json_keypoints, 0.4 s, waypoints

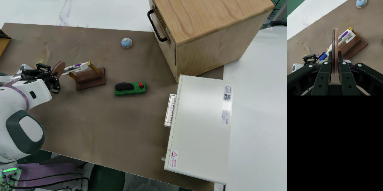R 480 -66 317, 69 24 -69, -20 -84 -50, 12. L 560 81 147, 39 -92 -1, 69 28 66, 15. Camera 296 -560 810, 29 24 -93, 21 -96 -18
{"right": {"points": [397.3, -95.2, 399.1, 483.1, -52.9, 324.9, 476.6, -79.9, 308.9]}, "left": {"points": [513.9, 191.5, 147.7, 572.5, 85.8, 158.4, 548.0, 75.8, 134.9]}}

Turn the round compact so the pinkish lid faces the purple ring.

{"right": {"points": [399.8, -97.9, 373.8, 473.5, -59.3, 286.7, 481.8, -77.4, 288.0]}, "left": {"points": [514.2, 190.7, 147.1, 567.7, 83.0, 153.3, 553.7, 77.2, 139.9]}}
